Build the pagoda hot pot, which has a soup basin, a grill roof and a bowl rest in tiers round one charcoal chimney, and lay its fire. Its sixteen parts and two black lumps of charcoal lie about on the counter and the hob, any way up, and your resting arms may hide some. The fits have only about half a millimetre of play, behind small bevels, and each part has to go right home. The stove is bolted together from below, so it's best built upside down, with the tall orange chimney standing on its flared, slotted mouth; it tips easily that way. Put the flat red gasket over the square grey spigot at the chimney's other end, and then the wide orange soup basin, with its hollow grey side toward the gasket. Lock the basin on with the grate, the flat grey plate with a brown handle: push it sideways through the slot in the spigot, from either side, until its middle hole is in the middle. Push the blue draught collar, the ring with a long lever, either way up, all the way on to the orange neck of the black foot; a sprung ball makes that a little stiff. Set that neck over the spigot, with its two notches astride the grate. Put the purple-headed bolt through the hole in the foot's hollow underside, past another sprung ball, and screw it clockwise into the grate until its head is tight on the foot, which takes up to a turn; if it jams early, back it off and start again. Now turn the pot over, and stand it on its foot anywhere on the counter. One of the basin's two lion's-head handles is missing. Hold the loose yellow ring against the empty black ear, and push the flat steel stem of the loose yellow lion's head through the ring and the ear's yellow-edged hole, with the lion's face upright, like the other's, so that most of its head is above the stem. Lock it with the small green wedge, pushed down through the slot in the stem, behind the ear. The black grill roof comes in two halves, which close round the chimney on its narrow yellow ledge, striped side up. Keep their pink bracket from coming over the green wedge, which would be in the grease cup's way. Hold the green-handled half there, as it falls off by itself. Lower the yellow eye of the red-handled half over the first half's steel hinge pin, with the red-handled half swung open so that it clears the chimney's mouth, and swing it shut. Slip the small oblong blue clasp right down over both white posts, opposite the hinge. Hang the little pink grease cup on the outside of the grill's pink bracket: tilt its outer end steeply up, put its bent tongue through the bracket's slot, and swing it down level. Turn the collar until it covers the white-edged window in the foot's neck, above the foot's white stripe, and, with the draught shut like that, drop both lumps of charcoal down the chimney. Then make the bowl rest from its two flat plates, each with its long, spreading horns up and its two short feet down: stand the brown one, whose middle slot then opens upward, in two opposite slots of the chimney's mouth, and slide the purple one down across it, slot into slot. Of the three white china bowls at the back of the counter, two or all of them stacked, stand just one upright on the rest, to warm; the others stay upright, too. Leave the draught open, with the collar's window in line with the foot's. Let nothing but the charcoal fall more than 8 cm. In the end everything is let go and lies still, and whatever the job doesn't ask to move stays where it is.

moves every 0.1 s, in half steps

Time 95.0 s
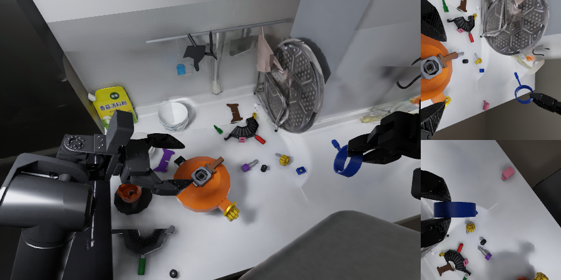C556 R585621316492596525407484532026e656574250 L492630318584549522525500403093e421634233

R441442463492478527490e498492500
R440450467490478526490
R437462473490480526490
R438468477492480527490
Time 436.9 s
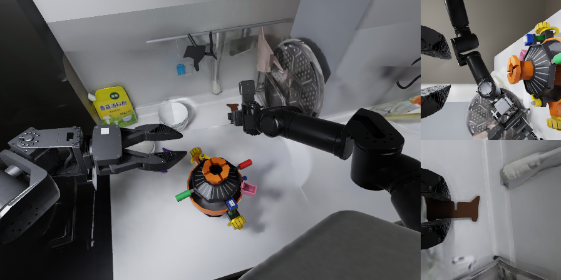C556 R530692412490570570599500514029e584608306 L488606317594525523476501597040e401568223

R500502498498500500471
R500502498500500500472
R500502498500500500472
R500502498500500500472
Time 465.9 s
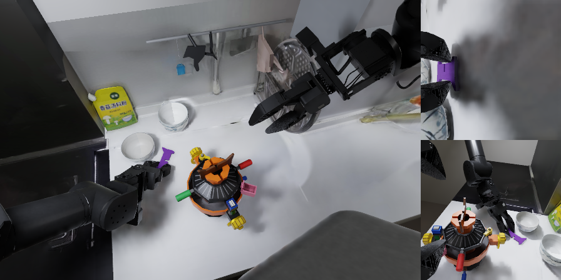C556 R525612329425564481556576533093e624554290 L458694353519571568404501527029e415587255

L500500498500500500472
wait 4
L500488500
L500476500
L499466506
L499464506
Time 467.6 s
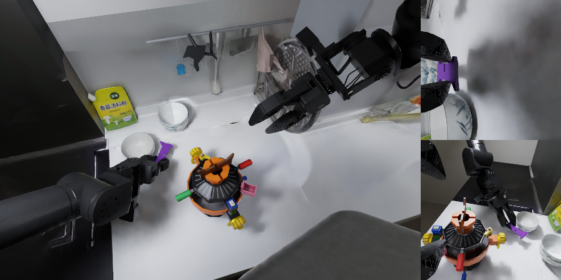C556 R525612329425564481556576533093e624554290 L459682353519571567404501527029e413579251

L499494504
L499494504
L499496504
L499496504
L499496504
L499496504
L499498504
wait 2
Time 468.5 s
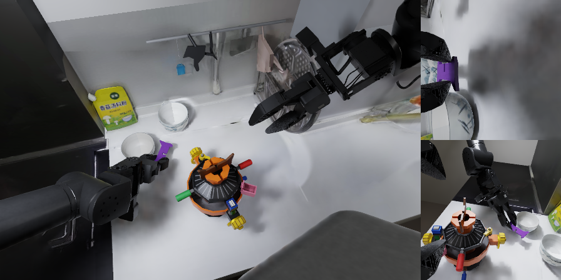C556 R525612329425564481556576533093e624555290 L458681353519571568404500527029e413579251

hold
hold
R500500502508492502460 L502488499503508507490
R497502503516484504460 L502476499505518515490
R495500503517484506460 L502472499507520516490
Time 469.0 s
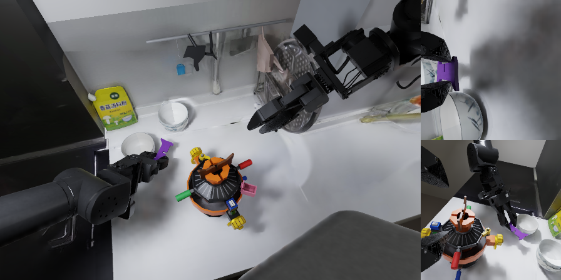C556 R525613330426564481553573543063e623556291 L459678353520570568406493534029e413577251

R495500503515486506460 L502474499507518516490
R495502505515486506469 L503476495505516515490
R494504507515484506479 L507472496505518515490
R495502505509490504491 L505482497504512511490
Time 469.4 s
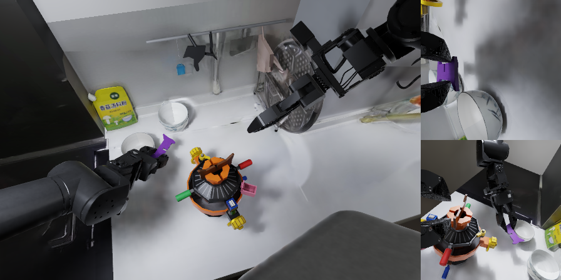C556 R525613331426564480545570556026e623558292 L460673353520570569412482544029e413572250

R494502507509492504500 L505484497504510511490
R493506513513488505500 L506480493503514513490
R491506512513486505500 L509472496505516514490
R492506508509490504500 L507478497505514512490
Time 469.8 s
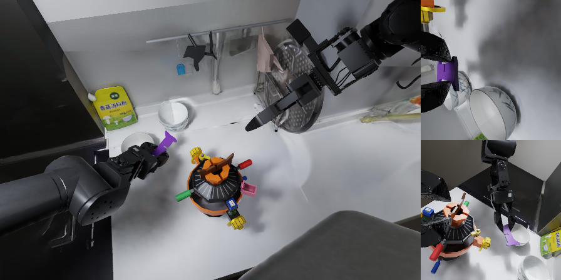C556 R523614334425563480538566565025e622559293 L461668353521569570419473551029e414568250

R491506510509490504500 L509480496503514513490
R493508513511488505500 L510478494503514513490
R490508514513488505500 L513472497505514514490
R491508512512490503500 L510478494503514513490
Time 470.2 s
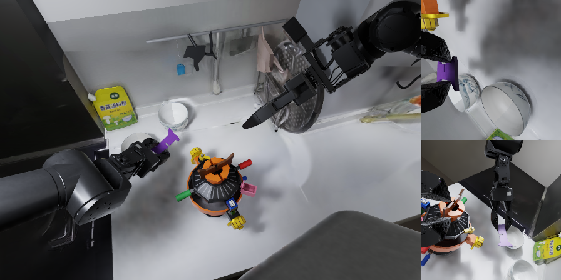C556 R522616337425563479531560574025e621561295 L463663353521569570427464558029e415564249

R489510510512488503500 L512478495503514513490
R489510512511488505500 L510476494505514514490
R489512514511488505500 L514476493505514514490
R490512514512488503500 L512478493503514513490
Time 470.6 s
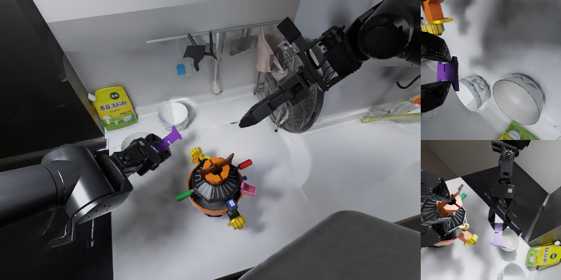C556 R520618340425563478522554581025e620562296 L465658352521568570437455563029e416559249

R490510514512488503500 L514476495503514513490
R490510516513490505500 L514476495505514514490
R488512516511490505500 L516476493505514514490
R489512512511488505500 L514478493503514513490
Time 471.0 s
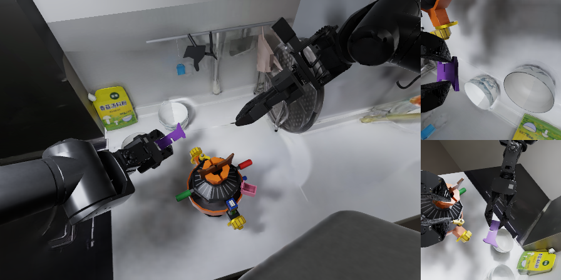C556 R517619343425563478513546588025e618563297 L468652351522567570448447567029e418555248

R494508509508494502500 L507488496502508509490
R496510509506494501500 L507488496504508509490
R491512512510490502500 L512484493503512513490
R489516512511488505500 L515476495505514514490
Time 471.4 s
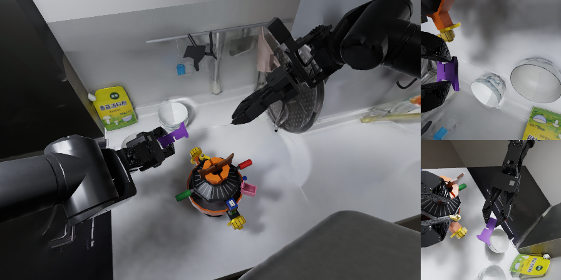C556 R515621345425562478506540591025e616564299 L471649351522567571457441569029e420551248

R491516512511488505500 L515476495505514514490
R491516512512490503500 L514480493505514514490
R489514512512490503500 L516480493505514514490
R489514510511488505500 L516480492505514515490
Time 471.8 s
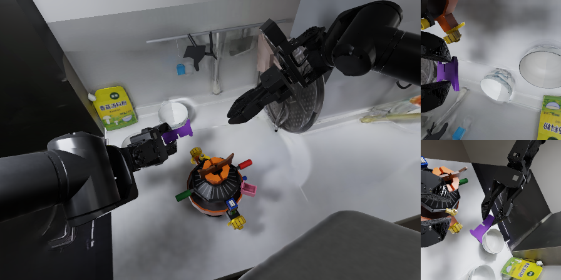C556 R513623348425562477497531595025e615566300 L474644350523566571470435570029e422547247

R491516510511490505500 L516482493505514515490
R490518508512490503500 L516482493505514514490
R488516505514488503500 L516482493505514515490
R487516503513486505500 L518482494505514515490
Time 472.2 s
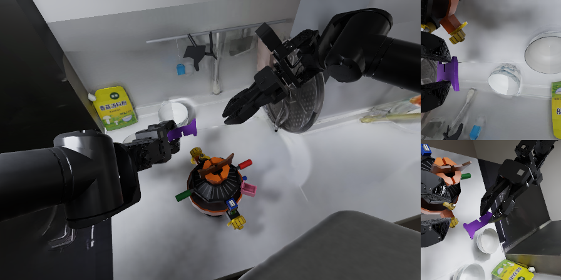C556 R510625349425562477487521597025e613568301 L478640349524566572484430569029e425543247

R491516502509490504500 L515484495503512513490
R487520501512490503500 L514486493505512514490
R484520498516488504500 L518482494507516516490
R482520496513486505500 L520482492506516518490
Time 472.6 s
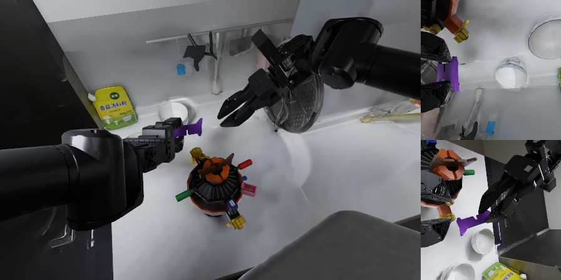C556 R507628349425562477478510597025e612570302 L482636348524565572499426567029e429539246

R490516498507490504500 L510490494503510513490
R498510500 L512492495504512511490
R502504500 L514490495505514514490
L514490493505514515490
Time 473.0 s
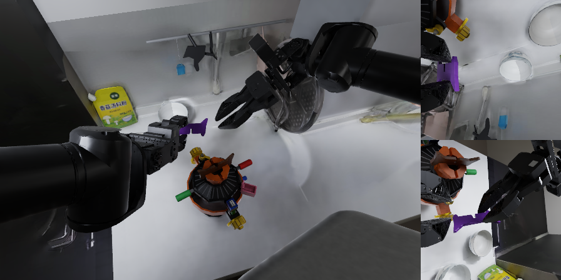C556 R506629349425561476475508597025e612572303 L485633348525565572512424564029e432536246

L512494495505510514490
L507494496505510514490
L509494496505512514490
L509494496505512514490
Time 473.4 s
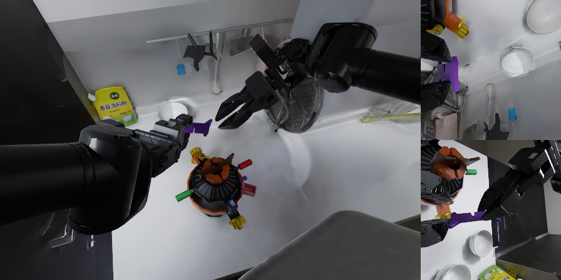C556 R506629349425561476475508597025e612572303 L488631347525564573524423559029e435533246

L510498494503512513490
L505500495502508509490
L503500497502508509490
L505500497504510511490
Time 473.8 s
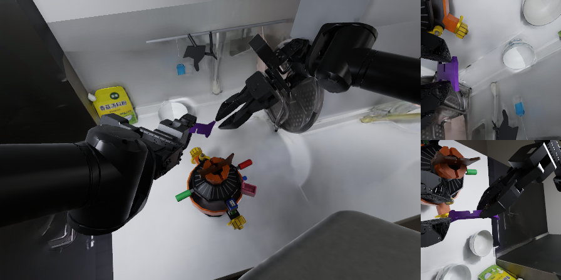C556 R506629349425561476475508597025e612572303 L489631347525564573534424555029e438531246

L505498497504510511490
L505500495504508511490
L503500495504508511490
L503500497503506507490
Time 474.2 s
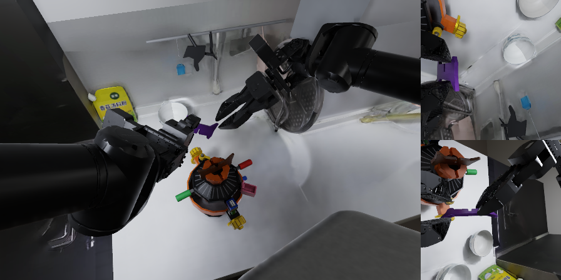C556 R507629349425561476475508597025e612572303 L491630346526563573543425550029e440530246

L500500498504506509490
L505500497505512514490
L505500497505514515490e504498501
L502500499505512514490e500500500
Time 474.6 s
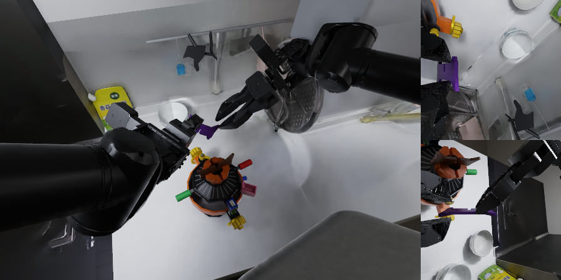C556 R507629349425561476475508597025e612572303 L492630346526563573553427543029e442529246

L505502497508514516490
L507504496509518523490
L503504497506514518490
L498502500508516520490e498500500
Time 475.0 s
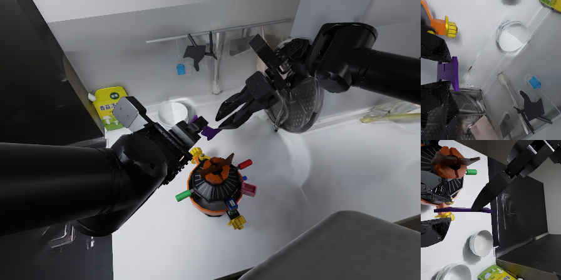C556 R507629349425561476475508597025e612572303 L494629346526562574567433532029e445527246

L497504497511522525490e498502501
L497506495505512514490
L495506497
L496500501
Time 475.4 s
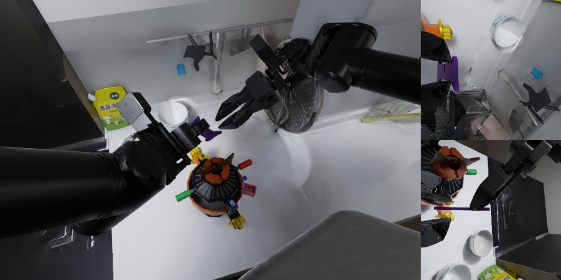C556 R507629349425561476475508597025e612572303 L494630345527561574575438524029e445527246

L496502501
hold
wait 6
R487512495499500498500
R476520490497502497500
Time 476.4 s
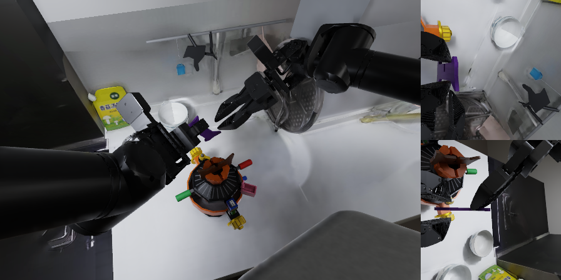C556 R505631349425562476475509597025e611572303 L493630346527562574575438524029e445527246

R480516491
R485514492
R485514494
R483514492
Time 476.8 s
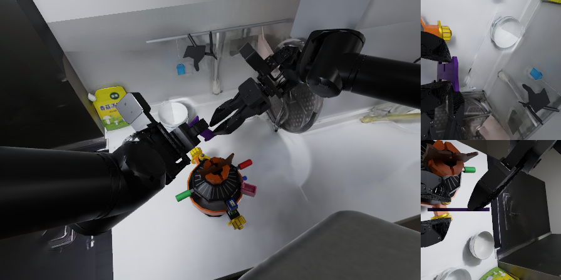C556 R502634347426562475476510597025e609573304 L493630346527562574575438524029e445527246

R485510494
R489506495
R488506497
R488506497
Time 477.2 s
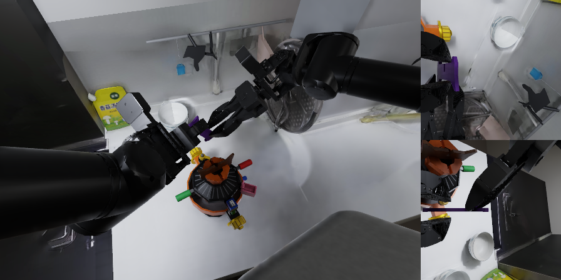C556 R500635346426562475476510597025e608573304 L493630346527562574575438524029e445527246

R488508497
R490506498
R494502499500500500475
R498500500500500500475
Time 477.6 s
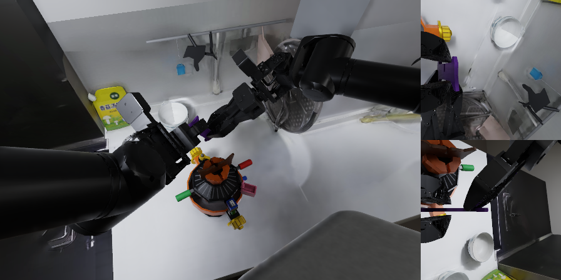C556 R499636346426562475476510597011e607574305 L493630346527562574575438524029e445527246

R498500500500500500484
hold
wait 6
L500498500500500500516
L500498500500500500516
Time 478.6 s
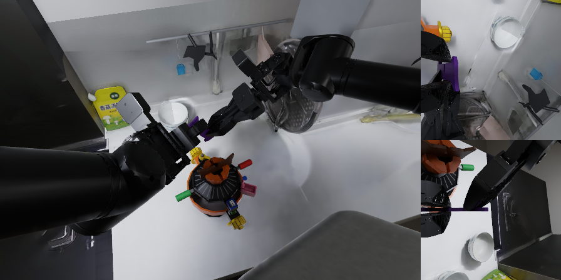C556 R498636346426562475476510597006e607574305 L493630346527562574575438524034e445528246

L500500500500500500514
L500500498500500500507
L500500498
L502500499
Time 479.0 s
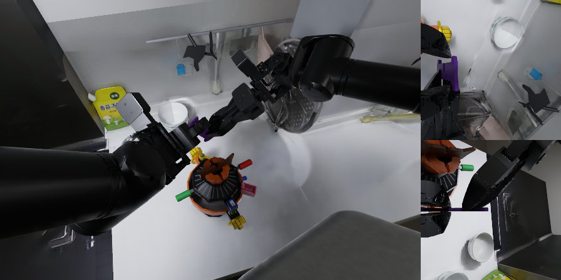C556 R498636346426562475476510597006e607574305 L493630346526562574575438524044e445527246

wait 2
L498492491
L494484482
L490480479
L489482477e476494472
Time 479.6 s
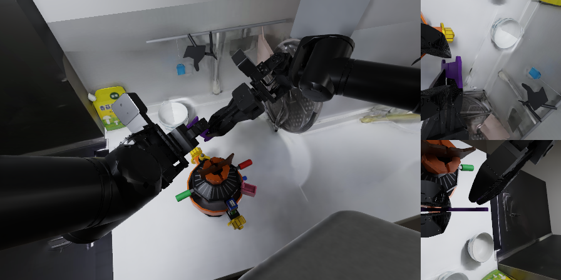C556 R498636346426562475476510597006e607574305 L492627342526562574575439524044e444525242

L492486482e475498476
L494484482
L494480480
L490480479
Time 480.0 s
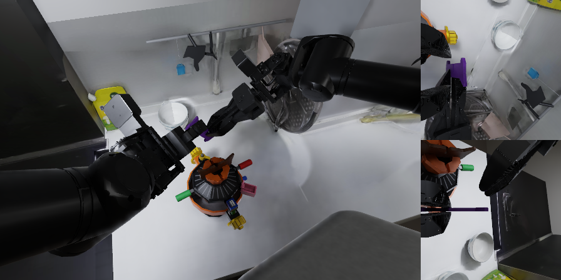C556 R498636346426562475476510597006e607574305 L491624338527562574575438524044e441524237

L490482479
L492486482
L494492490
L497498497
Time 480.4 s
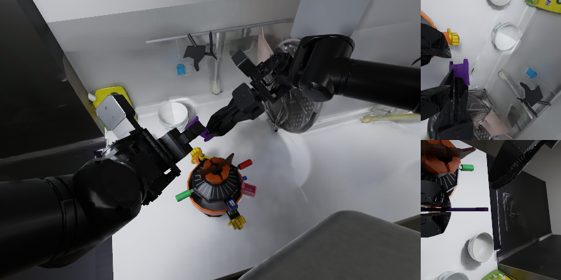C556 R498636346426562475476510597006e607574305 L490621335527561574575438524044e439523233

hold
hold
hold
R502498500505496497496 L496492493497502495540
R506494501511492496496 L491484486494506490540
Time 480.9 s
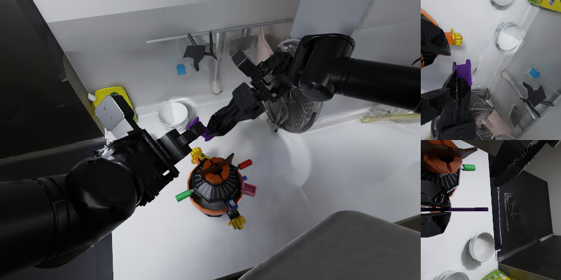C556 R499636346427564476474508596006e607573305 L490621334530563572574437524062e438523231

R504492501513490499496 L484476488495504488540
R506494499513490499496 L482474488495504488522
R508496502511492496496 L486478490496504491510
R506494499509492498496 L483478492497502493500e462518470
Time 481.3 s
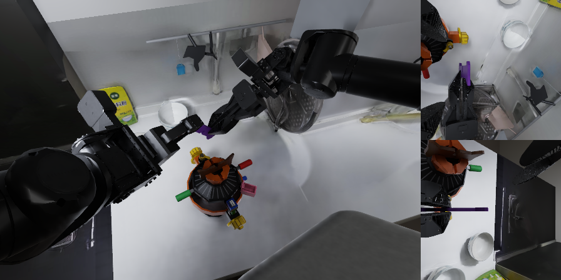C556 R500635346429567476468500595006e607572304 L488617331536563568571433524093e431525224

R502496499509492498496 L485480486497502493500e460520468
R502500499507494497496 L485478484498500491500
R502496499507494497496 L485478484497502493500
R503496497509492498496 L485478484
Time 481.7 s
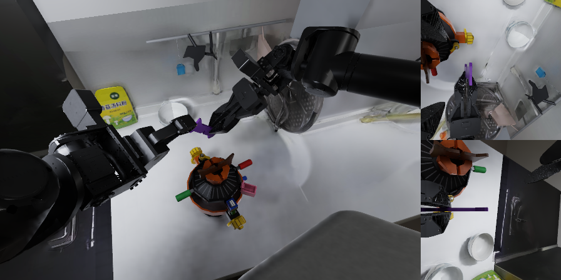C556 R501634346431569477464495593006e607571304 L485613327541563566568431524093e425528218

R503496497509492498496 L483478486499500496500e458530470
R503498497507492497496 L486480482497502495500e450542470
R502498500505496497496 L496482491497502493500
R500498500507496497496 L494480492499502494500
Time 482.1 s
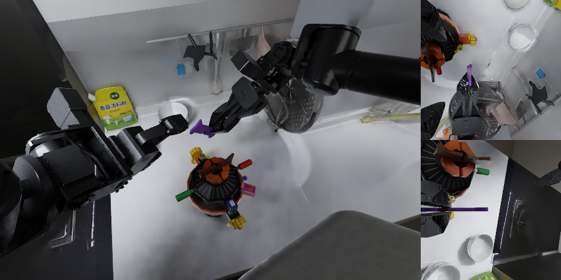C556 R501634346433571477460491591006e607569304 L483610323543563564566429525093e418534212

R502498499509494498496 L489482485e465538475
R501498496509492498496 L484484482499502496500e455550471
R502496499507494497496 L490480481497502493500
R503496497507494497496 L488478483499502496500
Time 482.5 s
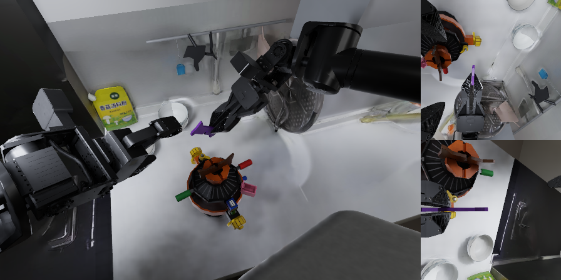C556 R502633346435573479456487589006e607568304 L481607319546563562565428525093e411541207

R501496496509492498496 L486480482499502496500e461558474
R501498496507492497496 L484482482497502493500e451580480
R502498499504494499496 L494482490499502494500
R500498498505494497496 L492486490501500496500
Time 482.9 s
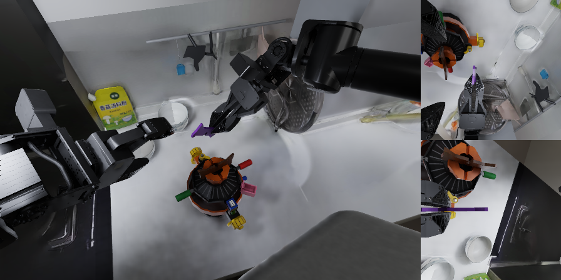C556 R502632345437575479451483586006e607567303 L478604316548563560564427526093e405552203

R502498499507494497496 L490486483499502496500e472564487
R501496496509494498496 L490482479497504493500
R501498494507492497496 L488482483499502494500
R501496496507492497496 L486482482499502494500e480566489
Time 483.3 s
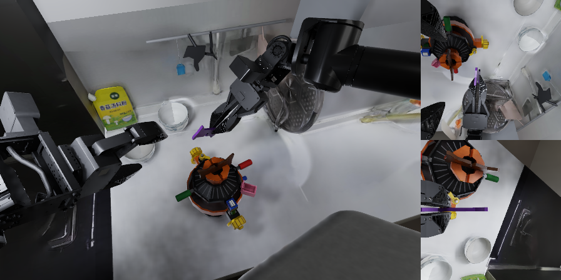C556 R502632344439577479447480582006e607566303 L475602311551563558562426526093e400563201

R502498499507494496496 L488480481499502494500
R501496496509492496496 L486482482497502493500
R499498496504494499496 L491486488
R499498496504494499496 L488488489e493542496
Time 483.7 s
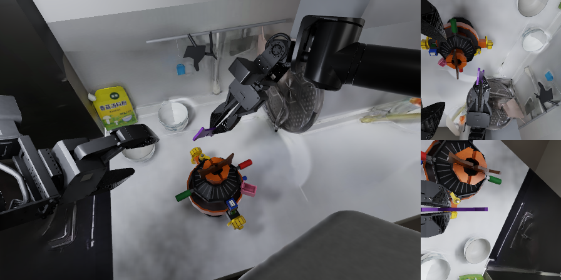C556 R502631344441579480443477579006e607565303 L472600308553563556560425527093e398573199

R501498496507494497496 L488488481499502496500e493550496
R501498494507492496496 L489486479497504493500
R499496494507492496496 L484488480497502495500
R499498494507492497496 L484488480497502495500
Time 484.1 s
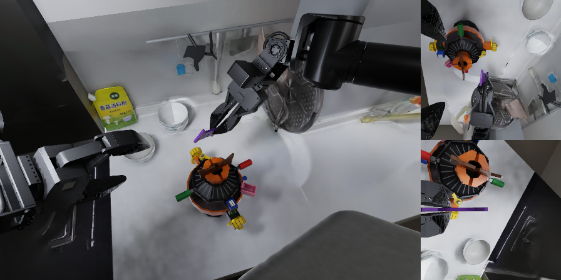C556 R503630343444581482439474575006e606564303 L470598303557563553559424527093e397581198

R499496494507492497496 L486486480497502493500
R501498494507492496496 L484486480497500493500
R501498496505494497496 L489490487
R499498494504494499496 L491490488499502496500e500506490
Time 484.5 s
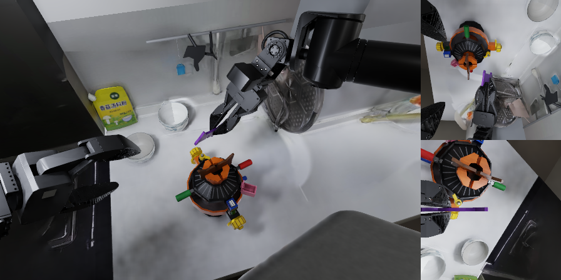C556 R503630342446582482435472570006e606563302 L468596299559562552556422528093e398588196

R501498494505492497496 L486492480497504495500e501502486
R499496494507492496496 L480496479495502495500
R499496496507492496496 L483496477495502495500
R500496492507492497496 L483496477496502493500
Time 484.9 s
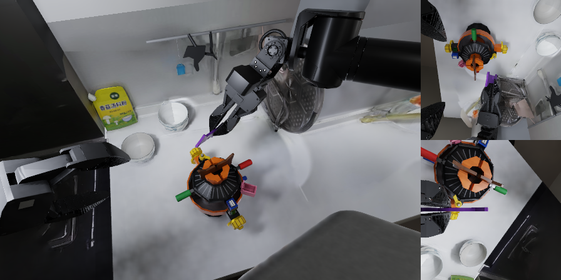C556 R503629341449584483430471565006e605561302 L465595294563561548555422529093e398590194

R502498492507492497496 L483496477496502493500
R501498494507492497496 L482496479496502493500
R500498498505494497496 L490496489e502498492
R499496494505490495496 L489500487496504493500e501494494
